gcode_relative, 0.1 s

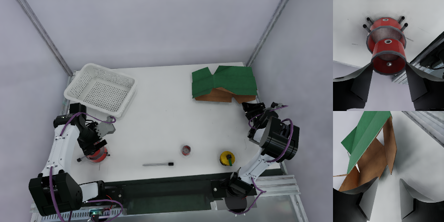R 410 -463 57, 95 -15 -26, -30 -60 -74, 45. L 208 343 117, 4 -12 -99, -88 -47 2, 67. Camera -85 13 959, 48 -3 -88, -6 -100 0

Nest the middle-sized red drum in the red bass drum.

T1 G91 G1 X0.0 Y0.0 Z0.0 A0.0 B0.0 C0.0 S45.1
T2 G91 G1 X-0.6 Y1.8 Z-0.9 A0.0 B-0.1 C-0.3 S26.1
